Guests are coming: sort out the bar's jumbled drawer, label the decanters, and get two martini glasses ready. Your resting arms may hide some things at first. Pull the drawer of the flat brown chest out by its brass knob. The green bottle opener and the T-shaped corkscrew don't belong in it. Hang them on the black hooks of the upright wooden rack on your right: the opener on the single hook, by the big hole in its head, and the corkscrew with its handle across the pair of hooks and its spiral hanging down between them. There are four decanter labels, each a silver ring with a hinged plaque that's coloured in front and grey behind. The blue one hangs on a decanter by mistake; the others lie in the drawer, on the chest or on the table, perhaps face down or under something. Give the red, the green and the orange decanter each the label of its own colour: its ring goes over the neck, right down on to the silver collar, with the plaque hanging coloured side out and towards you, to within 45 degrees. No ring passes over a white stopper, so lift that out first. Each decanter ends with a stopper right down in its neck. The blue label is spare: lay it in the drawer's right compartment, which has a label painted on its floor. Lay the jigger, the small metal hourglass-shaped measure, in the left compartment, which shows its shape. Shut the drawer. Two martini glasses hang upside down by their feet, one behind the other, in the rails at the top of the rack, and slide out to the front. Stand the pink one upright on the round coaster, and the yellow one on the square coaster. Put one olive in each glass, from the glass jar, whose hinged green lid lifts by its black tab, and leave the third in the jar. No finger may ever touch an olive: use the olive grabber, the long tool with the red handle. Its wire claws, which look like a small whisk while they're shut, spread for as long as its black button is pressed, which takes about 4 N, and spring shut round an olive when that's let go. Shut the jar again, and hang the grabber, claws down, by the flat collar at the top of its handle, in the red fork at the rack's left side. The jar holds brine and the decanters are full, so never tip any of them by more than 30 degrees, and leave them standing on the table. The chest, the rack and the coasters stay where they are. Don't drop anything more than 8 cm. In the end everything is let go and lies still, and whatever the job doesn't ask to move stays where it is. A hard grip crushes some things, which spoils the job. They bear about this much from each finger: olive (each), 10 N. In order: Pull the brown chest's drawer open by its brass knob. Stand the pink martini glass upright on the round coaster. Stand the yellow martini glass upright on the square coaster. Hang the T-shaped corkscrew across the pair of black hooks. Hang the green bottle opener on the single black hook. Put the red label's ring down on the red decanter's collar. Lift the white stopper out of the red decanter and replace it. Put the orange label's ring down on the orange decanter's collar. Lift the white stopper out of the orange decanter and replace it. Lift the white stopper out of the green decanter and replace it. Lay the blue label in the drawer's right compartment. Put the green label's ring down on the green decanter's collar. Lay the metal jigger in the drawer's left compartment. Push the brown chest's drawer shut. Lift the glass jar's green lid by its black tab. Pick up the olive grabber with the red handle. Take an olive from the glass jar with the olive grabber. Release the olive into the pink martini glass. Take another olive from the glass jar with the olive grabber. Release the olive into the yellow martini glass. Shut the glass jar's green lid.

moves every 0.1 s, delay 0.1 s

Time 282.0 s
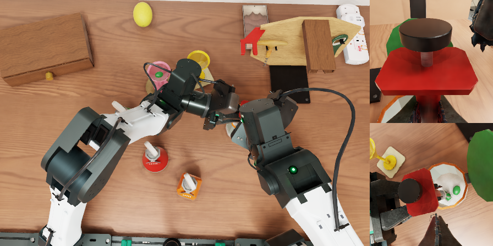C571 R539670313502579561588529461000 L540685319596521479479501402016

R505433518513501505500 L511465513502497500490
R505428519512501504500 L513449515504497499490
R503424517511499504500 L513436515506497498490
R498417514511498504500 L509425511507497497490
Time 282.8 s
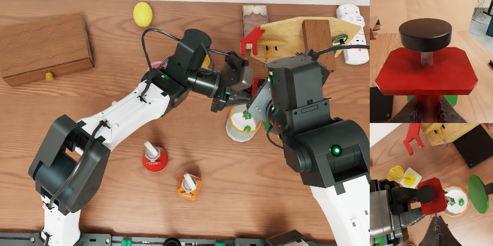C571 R542641318502577564587531461000 L544663323595522480479498402016

R477452528513485505500 L479465531503483500490
R473457531513482505500 L473465540504479499490
R476461526513484505500 L475469536504481499490
R474463527513483505500 L475476535503481499490
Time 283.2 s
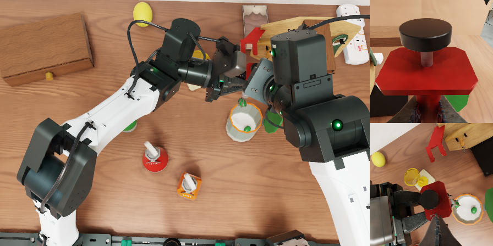C571 R538637327492576565590534471000 L539657331597522491491499400016

R472461529515481505500 L474482535502481500490
R475461526515483505500 L476485530502482500490
R474465526514482505500 L472488532502481500490
R472464530514481505500 L470490534501480500490
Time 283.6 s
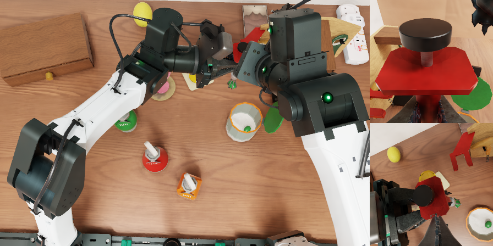C571 R532637336481573565592536486000 L532654341597521506506500400016

R475463527514483505500 L474490530501482501490
R473466527514482505500 L471492532501480501490
R472466529515481505500 L470493533502479500490
R474464526515483505500 L473493529502481500490
